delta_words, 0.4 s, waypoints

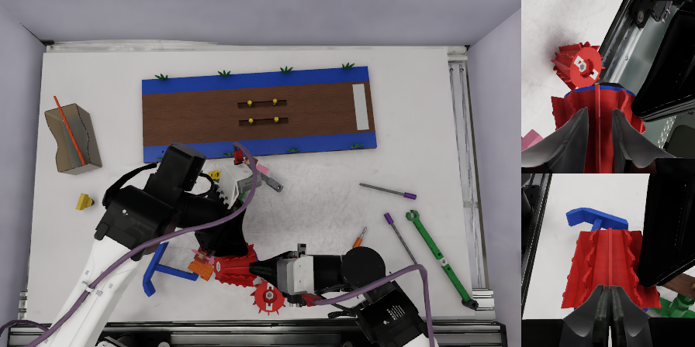R -4 599 -90, -98 17 0, 0 0 100, 3. L -29 612 -49, 76 61 -22, 44 -74 -51, 14. Camera 841, 1 99 13, 100 -1 0

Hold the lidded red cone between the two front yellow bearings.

R right 0 tipaway 0 close 3 L down 1 tipaway 0 close 14
